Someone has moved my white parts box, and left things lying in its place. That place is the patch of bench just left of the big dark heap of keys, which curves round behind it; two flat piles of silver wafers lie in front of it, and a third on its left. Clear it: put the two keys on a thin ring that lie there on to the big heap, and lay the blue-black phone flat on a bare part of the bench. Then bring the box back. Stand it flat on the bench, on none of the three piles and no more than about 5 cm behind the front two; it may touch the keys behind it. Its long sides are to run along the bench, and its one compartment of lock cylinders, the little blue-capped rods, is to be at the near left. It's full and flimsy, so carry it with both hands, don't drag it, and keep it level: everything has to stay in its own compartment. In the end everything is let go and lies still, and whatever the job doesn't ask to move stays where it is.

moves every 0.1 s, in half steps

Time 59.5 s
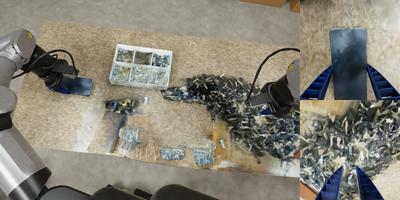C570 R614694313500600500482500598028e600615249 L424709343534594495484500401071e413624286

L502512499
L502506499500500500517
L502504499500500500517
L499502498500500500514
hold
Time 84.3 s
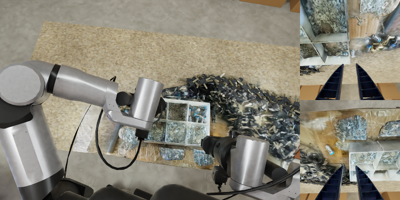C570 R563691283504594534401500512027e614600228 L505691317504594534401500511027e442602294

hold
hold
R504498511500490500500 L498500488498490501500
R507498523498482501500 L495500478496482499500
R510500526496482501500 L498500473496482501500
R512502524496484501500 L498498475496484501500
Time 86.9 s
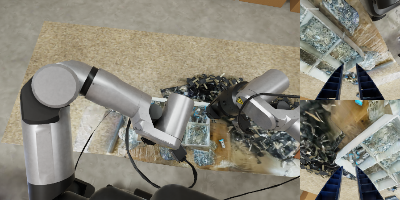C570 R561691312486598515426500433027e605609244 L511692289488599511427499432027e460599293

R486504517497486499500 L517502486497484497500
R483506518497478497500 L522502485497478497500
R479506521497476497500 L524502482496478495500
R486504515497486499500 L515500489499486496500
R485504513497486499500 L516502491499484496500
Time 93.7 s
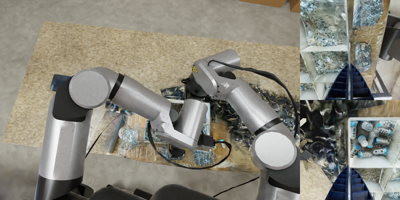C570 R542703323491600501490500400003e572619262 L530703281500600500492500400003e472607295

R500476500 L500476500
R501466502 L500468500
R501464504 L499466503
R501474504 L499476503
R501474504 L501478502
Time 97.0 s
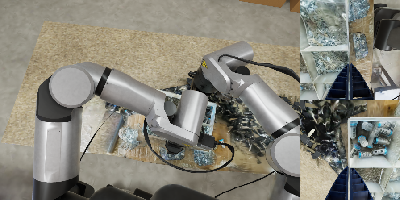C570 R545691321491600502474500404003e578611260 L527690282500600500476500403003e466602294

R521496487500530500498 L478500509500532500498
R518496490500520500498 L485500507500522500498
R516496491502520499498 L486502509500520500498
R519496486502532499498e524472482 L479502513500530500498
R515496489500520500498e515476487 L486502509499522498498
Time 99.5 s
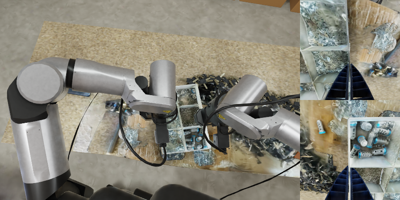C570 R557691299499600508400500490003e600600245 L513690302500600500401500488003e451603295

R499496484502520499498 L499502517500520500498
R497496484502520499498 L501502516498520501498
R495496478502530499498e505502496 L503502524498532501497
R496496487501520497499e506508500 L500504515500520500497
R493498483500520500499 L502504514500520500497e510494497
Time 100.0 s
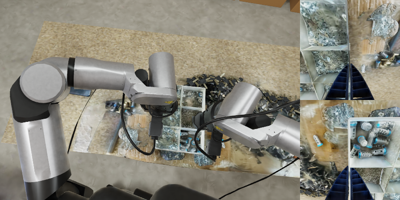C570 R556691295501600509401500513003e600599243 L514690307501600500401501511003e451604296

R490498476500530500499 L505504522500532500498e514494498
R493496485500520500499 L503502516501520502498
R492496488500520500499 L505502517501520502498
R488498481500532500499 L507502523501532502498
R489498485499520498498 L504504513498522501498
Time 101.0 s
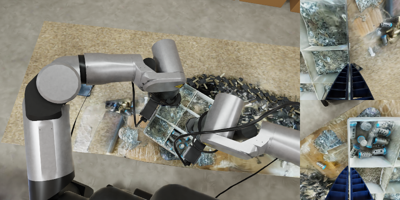C570 R550691286505600507418500558003e597597245 L519690317501600500417501556003e458605296

R486498490499520498498 L508504512500522500498
R484498490499520498498 L510506512501522502498
R479498488500532500499 L517504515501532502498
R486496490500522500498e490504509 L514504510498520501498
R485496492499520498498e488506510 L513504508498520501498e522498497
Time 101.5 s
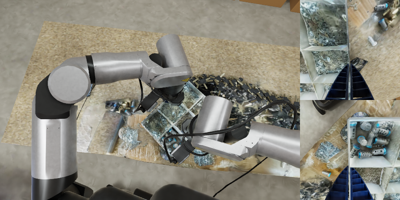C570 R546691283506600506433500575003e593597248 L523690320501600500432501573003e463607297

R476498491500530500498 L517504514500532500498e528498495
R481498493500520500498 L512504511501522502498
R484496495500522500498 L513502508501520502497
R475496493500532500499 L520504510500530500498
R482498497499520498498 L513504508500522500498
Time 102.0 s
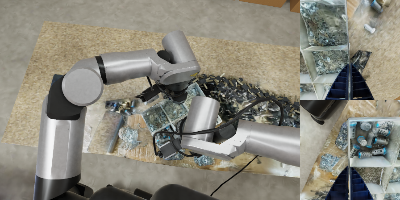C570 R540691281507600504453500588003e588596250 L527690323501600500452501588003e468608296

R483498499499520498498 L514504506501520502498
R478498497500528500498 L519504507501528502498
R482498497500522500498 L516504505500522500498
R484496501499520498498 L514504504500520500498e523498493
R482496502499524498498e483510512 L516504503500524500498e527496492
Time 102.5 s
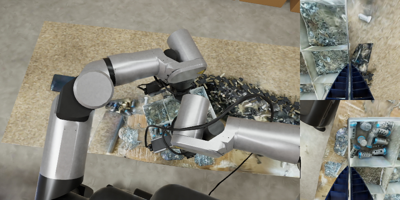C570 R536691280508600502473501596003e583596253 L531690324501600499472501596003e473610295

R480496502502522499498e485510511 L516502505501522502498
R486498502500514500498 L509504503501514502498
R490502501500512500498 L507508502501512502498
R488504502500514500498 L508510499501514502498
R488504502500514500498 L508512499500514500498
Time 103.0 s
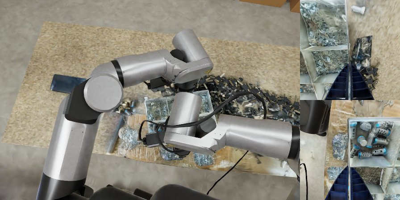C570 R532691281508600501488500599003e580598255 L535691325500600500486500599003e478611294

R489504504500512500498 L506512500500512500498
R490504503500510500498 L507510502501510502498
R490502503500510500498 L506510500501510502498
R492500501500508500499 L504508499500508500498
R494500502500506500499 L504508499500506500498
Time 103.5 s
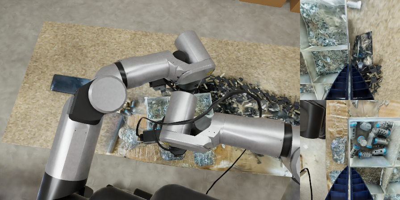C570 R531693281509600500496500600003e577599256 L536692325501600500494500600003e480612294

R492502502500508500499 L504508501500506500498
R492502502500508500499 L504510501501508502498
R492502502500506500499 L504510499501508502498
R492502502500506500499 L504508499500506500498
R492502502500508500498 L504508499500506500498
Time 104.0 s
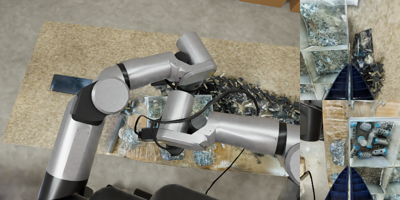C570 R529694281509600499502500600003e576599257 L538693325500600500500500600003e481613294

R494502502500508500499 L504508499500508500498e513500494
R494502502500506500498 L504508499501508502498e513500494
R493500504501506502498 L503508501501506502498
R493502504500508500498 L504508501501508502498
R492502502500508500499 L504508499500508500498
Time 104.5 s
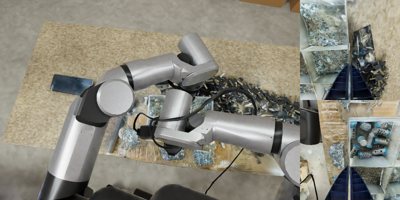C570 R528695282509600499508500600003e574600257 L539694324500600500507500600003e483613293

R494500502 L502508499
R496498501 L500506500
R496498501 L500506500
L500504500
L500504500
L500504500
L500504500
L500504500
L498504501
hold
R498510501501502504498 L500514500499502504498
R496520501502502506499 L500526500501502508498
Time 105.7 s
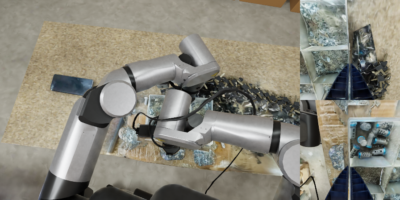C570 R527696282507600499511500599003e574600258 L539696324499600500509500600003e484615293

R500520500 L500524500
R502520499 L498524501
R502526499 L498528501
R501520497 L497522499
R501514497e508516504 L497514499
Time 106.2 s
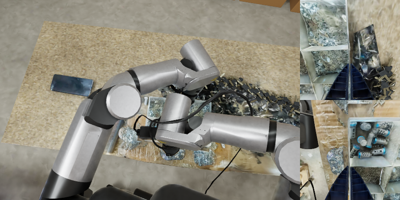C570 R527701282506600499511500599003e575603258 L539701324497600500509500600003e486618292

R500512500e508516504 L498512501
R499510498 L499512498
R499508498 L497512499
R500506500500500500526 L498510501500500500525
R502504499500500500526 L498508501500500500525
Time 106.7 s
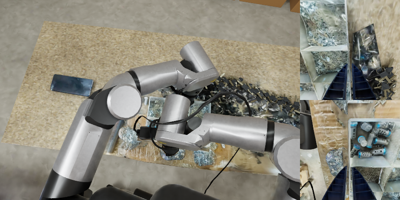C570 R527702282506600499511500599018e575605259 L540703325498600500509500600017e486619292

R502504499500500500517 L497504499500500500518
R502504499 L497504499
R502504499 L496502499
R504504499 L497502499
R503504497 L497502499
R501492497499500503500 L497490499
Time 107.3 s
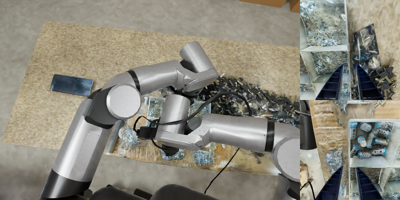C570 R527702282506600500511500599027e575605259 L540703324498600500509500600027e486618292

R502480499 L497478499
R504472499 L499472498499500498500
R504472499501500502500 L499470498
R502472499 L499470498499500498500
R501472497 L501470497499500496500
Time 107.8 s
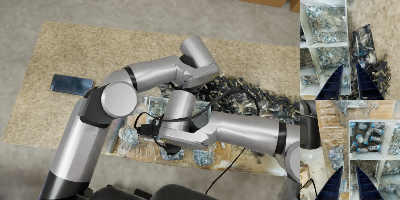C570 R527695282504600500511500599027e578602257 L539696325499600500509500600027e485615292

R502480499 L499480496
R504480499501500502500 L499480498
R504476499 L499476496
R504472499499500503500 L502470499499500498500
R502472499 L500470500
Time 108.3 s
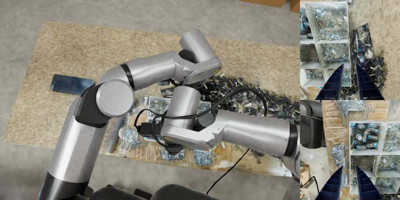C570 R527689282502600499511500599027e579599256 L539690324500600500509500600027e483612292

R503472501501500502500 L499470498499500496500
R502472499 L499470498
R504482499 L499480498
R502494499 L501492497
hold
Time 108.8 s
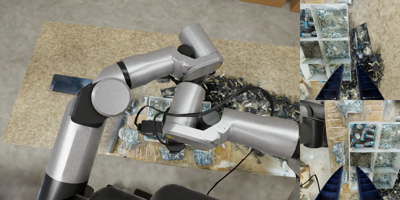C570 R527684282501600500511500599027e580597254 L539685325502600500509500600027e482609292

hold
hold
hold
hold
hold
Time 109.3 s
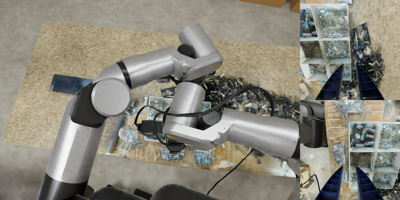C570 R527684282501600500511500599027e580597254 L539685324502600500509500600027e482609292

hold
hold
hold
hold
hold
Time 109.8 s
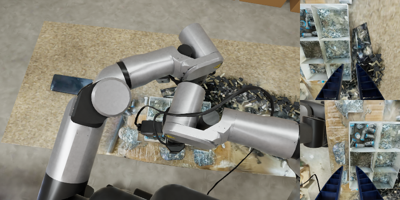C570 R527684282501600500511500599027e580597254 L539685324502600500509500600027e482609292

done
